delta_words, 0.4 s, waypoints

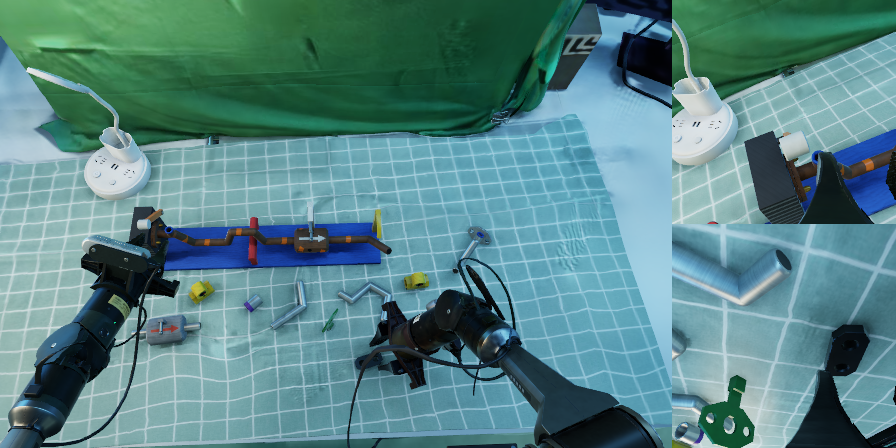R 95 853 150, -44 89 -11, 30 3 -95, 39. L -293 713 301, 14 45 88, 94 22 -26, 34. Camera 902, 1 90 43, 100 -2 0

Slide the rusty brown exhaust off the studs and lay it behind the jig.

R right 0 open 1 L right 41 down 13 near 6 tipnear 1 cw 15 tipleft 26
